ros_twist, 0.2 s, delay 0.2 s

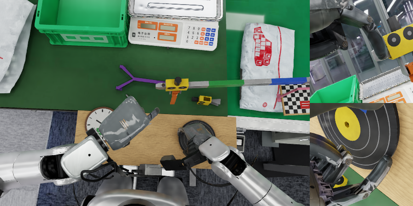R 260 -116 21, -17 -5 -98, 92 34 -18, 51, tips 73 124 118, 69 156 133, 26 100 80, 22 99 84, 8 124 87. L 297 9 280, 54 -28 -79, -52 62 -58, 66, tips 47 -114 134, 25 -156 151, -11 -109 87, -17 -112 85, -26 -133 88. Camera 209 -22 908, 20 2 -98, 9 -100 0

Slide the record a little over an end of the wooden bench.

right_twist: {linear: {x: -0.001, y: -0.019, z: 0.000}, angular: {x: 0.00, y: 0.00, z: 0.00}}
right_gripper: {position: 0.056}
right_thumb: {thumb_x: 0.000, thumb_y: 0.000, thumb_z: 0.000}
right_index: {index_x: 0.000, index_y: 0.000, index_z: 0.000}
right_middle: {middle_x: 0.000, middle_y: 0.000, middle_z: 0.000}
right_ring: {ring_x: 0.000, ring_y: 0.000, ring_z: 0.000}
right_little: {little_x: 0.000, little_y: 0.000, little_z: 0.000}
left_twist: {linear: {x: 0.000, y: 0.000, z: 0.000}, angular: {x: 0.00, y: 0.00, z: 0.00}}
left_gripper: {position: 0.070}
left_thumb: {thumb_x: 0.000, thumb_y: 0.000, thumb_z: 0.000}
left_index: {index_x: 0.000, index_y: 0.000, index_z: 0.000}
left_middle: {middle_x: 0.000, middle_y: 0.000, middle_z: 0.000}
left_ring: {ring_x: 0.000, ring_y: 0.000, ring_z: 0.000}
left_little: {little_x: 0.000, little_y: 0.000, little_z: 0.000}
